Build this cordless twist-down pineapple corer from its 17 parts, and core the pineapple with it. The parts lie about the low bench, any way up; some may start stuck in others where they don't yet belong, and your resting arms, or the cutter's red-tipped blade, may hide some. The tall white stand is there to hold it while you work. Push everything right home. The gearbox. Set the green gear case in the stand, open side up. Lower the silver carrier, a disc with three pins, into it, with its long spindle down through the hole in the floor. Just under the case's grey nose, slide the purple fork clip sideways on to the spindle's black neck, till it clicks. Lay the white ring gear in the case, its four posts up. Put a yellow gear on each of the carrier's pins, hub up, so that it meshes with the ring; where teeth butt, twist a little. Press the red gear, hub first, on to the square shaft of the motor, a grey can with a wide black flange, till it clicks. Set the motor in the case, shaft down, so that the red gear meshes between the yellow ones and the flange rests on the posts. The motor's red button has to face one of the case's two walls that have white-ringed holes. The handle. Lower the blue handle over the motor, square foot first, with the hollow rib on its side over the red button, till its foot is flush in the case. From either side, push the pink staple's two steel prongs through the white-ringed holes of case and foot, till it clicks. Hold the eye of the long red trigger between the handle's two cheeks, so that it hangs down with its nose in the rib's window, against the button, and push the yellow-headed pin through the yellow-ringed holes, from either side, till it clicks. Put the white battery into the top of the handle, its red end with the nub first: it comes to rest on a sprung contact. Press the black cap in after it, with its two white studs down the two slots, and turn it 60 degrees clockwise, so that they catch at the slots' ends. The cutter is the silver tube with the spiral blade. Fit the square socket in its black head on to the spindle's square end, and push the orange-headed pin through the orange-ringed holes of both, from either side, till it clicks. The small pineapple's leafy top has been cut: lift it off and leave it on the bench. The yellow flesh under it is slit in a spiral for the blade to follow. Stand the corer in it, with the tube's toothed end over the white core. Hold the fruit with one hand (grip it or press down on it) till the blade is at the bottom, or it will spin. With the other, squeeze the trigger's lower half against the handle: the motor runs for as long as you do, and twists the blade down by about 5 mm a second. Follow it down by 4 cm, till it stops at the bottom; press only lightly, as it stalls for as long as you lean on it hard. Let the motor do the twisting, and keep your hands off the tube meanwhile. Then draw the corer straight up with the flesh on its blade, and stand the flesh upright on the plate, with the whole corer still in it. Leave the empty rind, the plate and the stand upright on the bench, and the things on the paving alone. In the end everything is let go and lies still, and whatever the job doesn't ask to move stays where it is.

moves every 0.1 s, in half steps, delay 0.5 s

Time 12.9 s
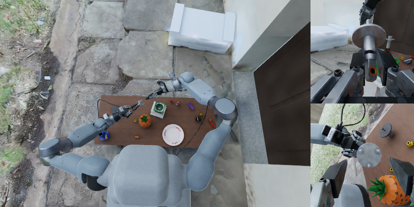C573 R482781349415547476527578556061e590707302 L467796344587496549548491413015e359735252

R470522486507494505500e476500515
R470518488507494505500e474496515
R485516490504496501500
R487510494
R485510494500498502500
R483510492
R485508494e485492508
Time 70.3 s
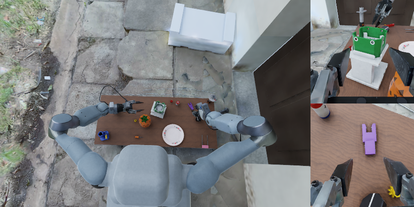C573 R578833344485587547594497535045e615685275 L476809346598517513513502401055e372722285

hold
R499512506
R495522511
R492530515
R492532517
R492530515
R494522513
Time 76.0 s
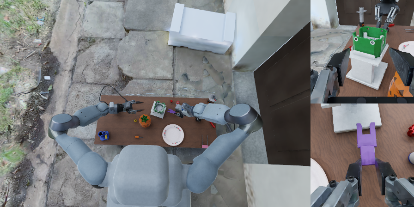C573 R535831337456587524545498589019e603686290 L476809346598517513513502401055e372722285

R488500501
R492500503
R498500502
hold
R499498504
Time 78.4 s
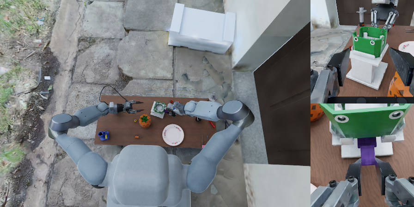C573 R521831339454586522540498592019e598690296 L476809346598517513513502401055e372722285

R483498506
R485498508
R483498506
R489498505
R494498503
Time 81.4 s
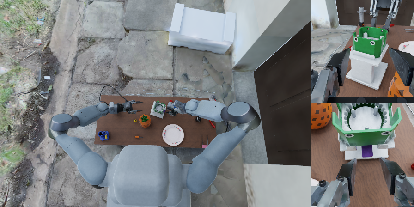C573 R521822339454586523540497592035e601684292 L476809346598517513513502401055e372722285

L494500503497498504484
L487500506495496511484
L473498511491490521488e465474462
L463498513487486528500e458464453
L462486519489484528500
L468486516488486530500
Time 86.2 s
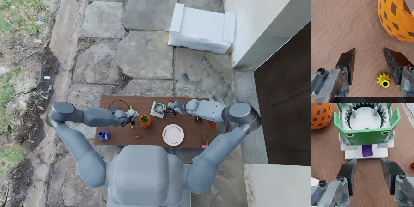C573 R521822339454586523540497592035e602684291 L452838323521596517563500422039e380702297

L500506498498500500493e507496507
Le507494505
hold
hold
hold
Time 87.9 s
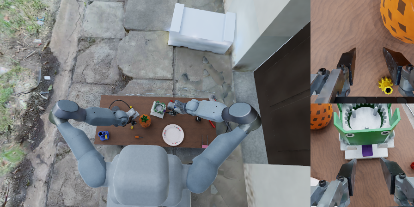C573 R521822339454586523540497592035e602684291 L453842323521596516563499422038e382700299

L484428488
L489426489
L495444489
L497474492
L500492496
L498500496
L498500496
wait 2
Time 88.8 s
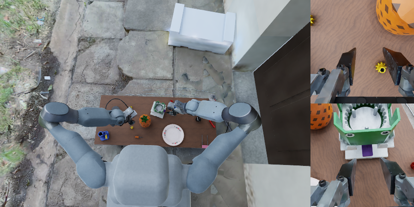C573 R521822339454586523540497592035e602684291 L450828322521596516563499422038e377694294

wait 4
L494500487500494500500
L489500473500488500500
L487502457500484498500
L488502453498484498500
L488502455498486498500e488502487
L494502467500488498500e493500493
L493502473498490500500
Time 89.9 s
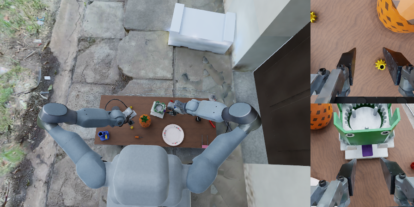C573 R521822339454586523540497592035e602684291 L448828320520596518566500425038e375693292

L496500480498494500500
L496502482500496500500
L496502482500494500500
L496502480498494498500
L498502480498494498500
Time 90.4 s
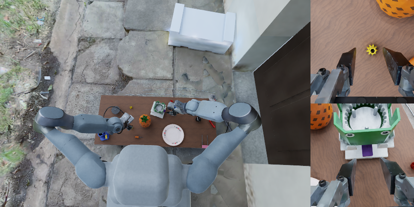C573 R521822339454586523540497592035e602684291 L445828311518596520575500433038e371695288

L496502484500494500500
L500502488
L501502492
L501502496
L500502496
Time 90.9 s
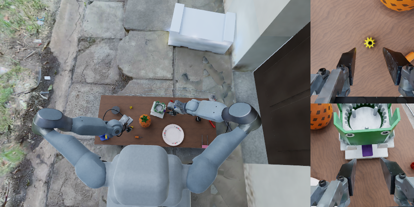C573 R521822339454586523540497592035e602684291 L443828307517596521578500437038e370695286

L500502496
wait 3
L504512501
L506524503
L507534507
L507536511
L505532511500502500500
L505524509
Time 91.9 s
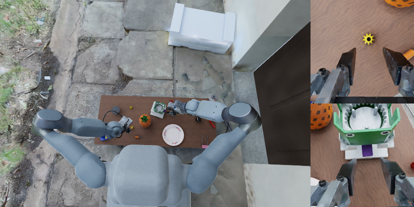C573 R521822339454586523540497592035e602684291 L443829305517596521579500438038e370697287

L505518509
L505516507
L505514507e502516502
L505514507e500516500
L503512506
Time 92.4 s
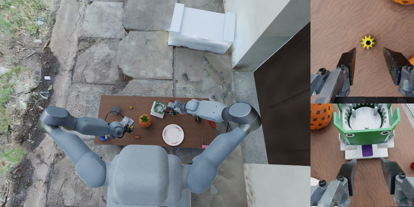C573 R521822339454586523540497592035e602684291 L444837307517596521578500438038e373701291

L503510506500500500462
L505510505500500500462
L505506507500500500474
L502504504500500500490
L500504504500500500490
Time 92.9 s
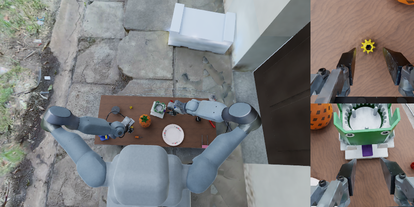C573 R521822339454586523540497592035e602684291 L445840307517596521578500438038e374704292

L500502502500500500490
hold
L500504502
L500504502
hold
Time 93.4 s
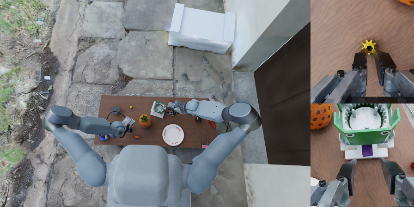C573 R521822339454586523540497592035e602684291 L446841308517596521578500437011e375704293

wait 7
R504488500500498502519 L500490502
R508474497500496502519 L500478502
R514444498500494504514 L503450508
R518422496501490506500 L503432512
R524412499503488508500e542466436 L508414531e471458465
R522410497505486507500e544474434 L512406547e476456469
R514436500503492506500 L517412558
R504462503 L517424554504502498490
R506478499502498502500 L512432549
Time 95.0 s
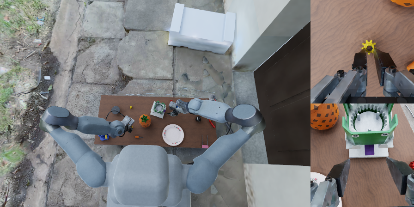C573 R523814337451585520536499593053e605681286 L445835308516597520578500438011e373701291

R504488500 L507454537
R502494502 L507454539e515452506
R498498500 L507446539e519440508
L507432554504502501490
L503456536
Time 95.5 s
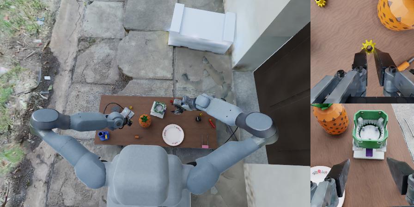C573 R527799336445582518529498596054e612675275 L447815317517597519578499437011e370690285

L513456537
L521450540500502500490e536438514
L524446547e544426515
L532466542504502501490
L553486534
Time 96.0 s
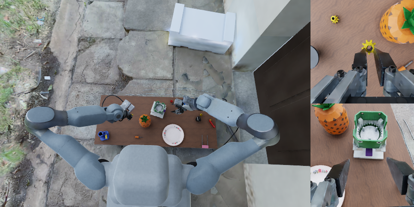C573 R527798336445582518528498596054e613674274 L449803326517596520577500437011e373679286

L550492526502504500490e561468537
L553504518e566472540
L556514515
L566520512500504500490
L548512510
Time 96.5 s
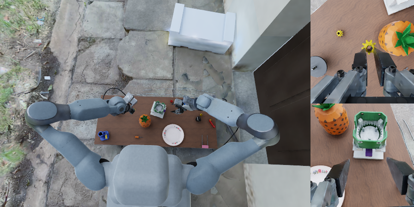C573 R527798336445582518528498596054e613674274 L457795333517597519576499436011e382670291

L548514510e556496529
L562518512500502500490e571498535
L570522509
L548514510
L548510510502502498490
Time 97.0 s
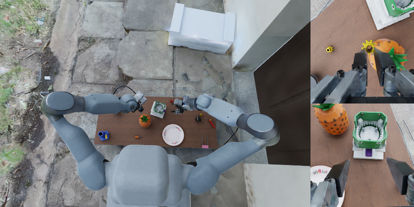C573 R527798336445582518528498596054e613674274 L470798336518596519574499433011e398667301

L550512510
L553512507500502500490
L541510507
L533508508
L525506505500502500490
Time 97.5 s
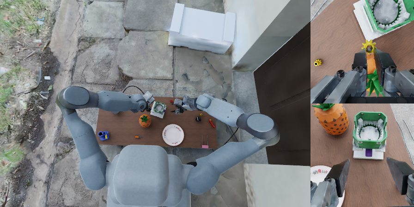C573 R527798336445582518528498596054e613674274 L483802338518596519574500432011e410669308

L523504505
L521502503
L518502502e501518506
L519502504e499520506
L521502503
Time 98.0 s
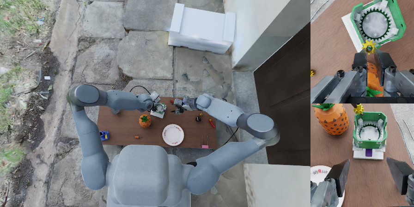C573 R527798336445582518528498596054e613674274 L492805339518597519573500431011e418672312

L519502504
L512500500
L506500501
L504498501
L506498501
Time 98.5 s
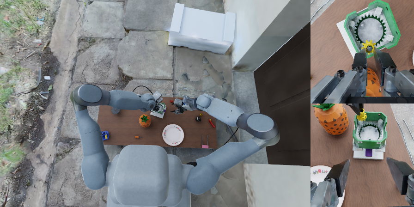C573 R527798336445582518528498596054e613674274 L496806340518597519572500431011e420675313

L506498499
L504498500
L504498500
L504498500
L504498500
L504498500
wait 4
L500514500502500498490
L498526500
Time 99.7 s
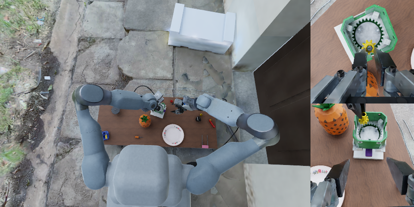C573 R527798336445582518528498596054e613674274 L497806340518597519572500431011e421676314

L496522497
L494518497500498500490e486526504
L496518500e484530504
L500520496500498498490
L500510500
L499504504
L499506504
L498506502e490516501
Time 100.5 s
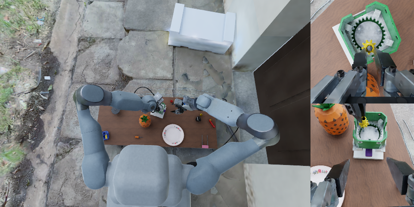C573 R527798336445582518528498596054e613674274 L497811340519596520573500431011e420680315

L498506502e488518501
L500506500
L500508502
L498508502
L500508502
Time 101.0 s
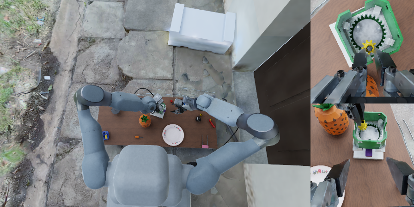C573 R527798336445582518528498596054e613674274 L497813339519596520573500431011e419683315

L500506502
L498504502
hold
hold
hold
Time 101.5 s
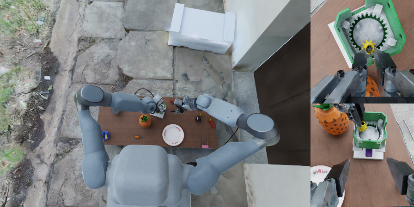C573 R527798336445582518528498596054e613674274 L497814339520596520573499432011e418686315

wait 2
L500506500
L500510500
L500512500
L500512498
L500508498e494516501
L500504498e494512501
hold
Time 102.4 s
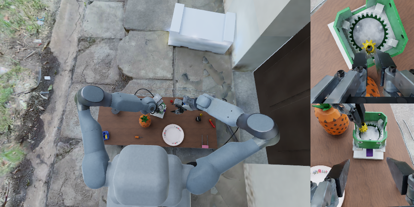C573 R527798336445582518528498596054e613674274 L497816340520596520573499432011e418687316

hold
hold
L500500500500498500514
L500500500500498500511
L500500500500500500509
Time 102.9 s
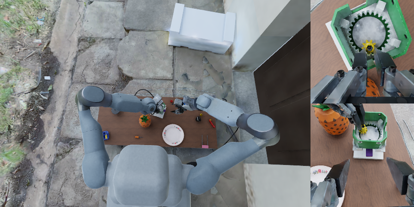C573 R527798336445582518528498596054e613674274 L497817340520596520573499432011e418689316

hold
hold
hold
hold
L496494497
L495484495
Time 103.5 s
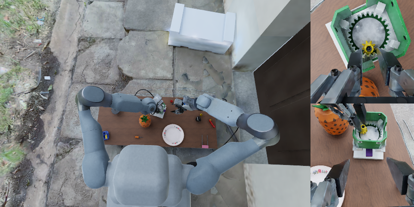C573 R527798336445582518528498596054e613674274 L497817340520596520573499432021e417688315

L491454489
L488428485
L493434489
L501452494e480472488
L501476496
L504488500
L504494500
L504494501
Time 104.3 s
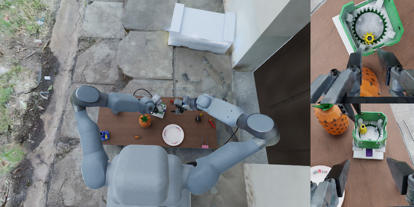C573 R527798336445582518528498596054e613674274 L494807337519596520573499432021e414683314

L504494501
L502498502
hold
hold
L484498504500494500518
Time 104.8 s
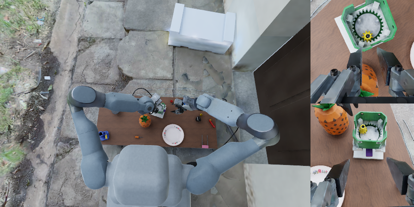C573 R527798336445582518528498596054e613674274 L494805336519596520573499432021e412681313

L469498508500488500518
L445500513500480500512
L431502515500474500500
L433502512500474500500
L435504512500476500500
L431508513500476502500
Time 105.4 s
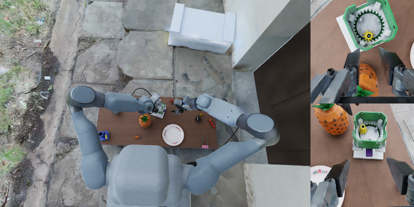C573 R527798336445582518528498596054e613674274 L492804337519596521576499435035e409680311

L433510512498476502500
L437522510498476500500e455526481
L435532514500476500500e455536481
L442538507498478500500
L447542509498480500500
